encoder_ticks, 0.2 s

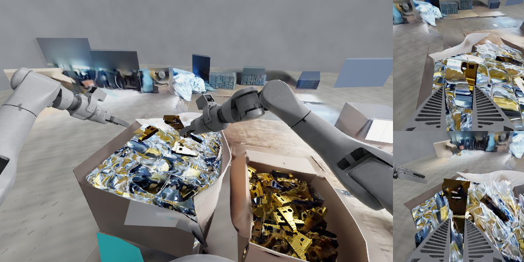R joints 5 -33 -43 -103 101 -61 -37, 636 76 715, 54 58 -61, 60 -77 -20, 28. L joints 0 47 15 -77 -8 67 -55, 736 395 707, 67 -28 -69, -39 -92 0, 60. Base. Camera 36 27 1073, 86 -1 -50, 0 -100 1
2110,1673,1558,877,3199,1359,1630,28,2046,2583,2217,1169,1956,2807,1423,60,0,0,2048

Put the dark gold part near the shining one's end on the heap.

2131,1705,1537,906,3191,1353,1624,0,2046,2583,2217,1169,1956,2807,1423,61,0,0,2048
